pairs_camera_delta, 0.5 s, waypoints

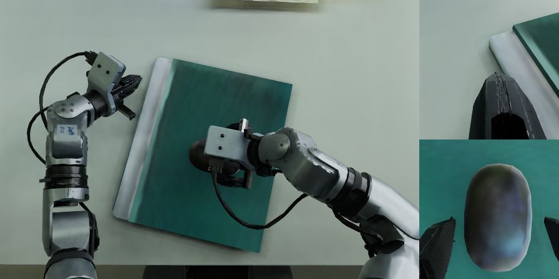R 21 30 661, -56 9 82, 17 -96 22, 80. L -145 -120 706, 54 -51 67, 80 57 -21, 0. Camera 702, 0 -21 -98

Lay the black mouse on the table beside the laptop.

R: position x=-7 y=+4 z=+10 rotation rx=-0.3 ry=+0.0 rz=-0.1
